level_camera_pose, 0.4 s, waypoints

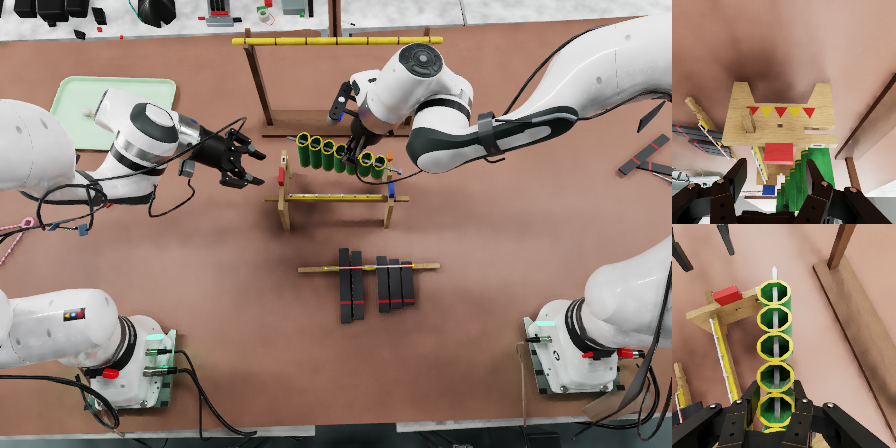R 14 837 500, -33 94 9, 34 3 94, 39. L -198 857 468, 69 72 0, 0 0 100, 64. Camera 1039, -2 93 36, 100 2 0
R503709375467594509534503594039 L450714367569572500500500600064

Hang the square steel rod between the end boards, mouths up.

R503709375468594509534503594000 L452714368570571500501500600064
